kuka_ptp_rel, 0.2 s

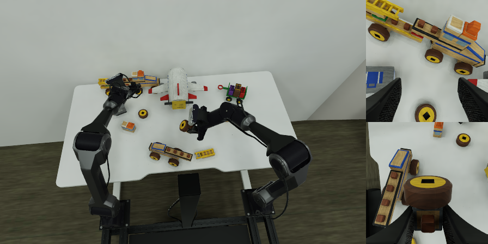R joints 27 93 -63 41 45 -75, 292 -39 189, 16 61 -78, 97 -22 3, 31. L joints -11 113 -88 19 28 -49, 535 245 159, 66 2 -75, 32 -91 26, 69. Camera -145 19 1007, 50 -3 -87, -7 -100 -1

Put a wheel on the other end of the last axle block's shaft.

R: GRIP(0.0)
L: PTP_REL {A1 0.29, A2 1.36, A3 -1.98, A4 -2.02, A5 3.54, A6 -5.77}
L: GRIP(70.2)
